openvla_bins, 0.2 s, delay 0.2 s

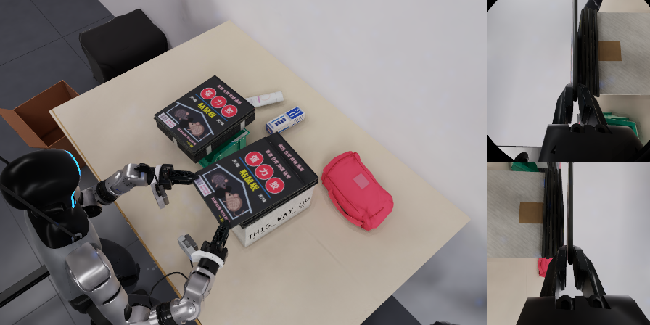R -44 156 1056, 35 -78 52, 0 -55 -83, 7. L -129 42 1130, 100 5 -2, -1 55 84, 7. Camera 1151, 0 -55 -84

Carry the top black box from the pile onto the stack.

116 111 139 128 126 126 0 115 111 137 128 126 124 0
